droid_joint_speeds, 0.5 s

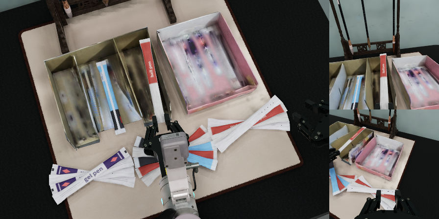R joints -52 56 26 -125 50 13 10, 383 -286 148, 78 41 -47, 47 -88 1, 28. L joints -6 6 53 -97 -21 19 50, 461 -25 88, 94 -9 -32, -9 -100 0, 17. Camera 179 49 1000, 31 -9 -95, -28 -96 0

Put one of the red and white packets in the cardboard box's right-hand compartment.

[0.00, 0.00, 0.00, 0.00, 0.00, 0.00, 0.00, 0.62, -0.14, -0.14, -0.04, 0.25, -0.27, 0.09, 0.14, 0.83]
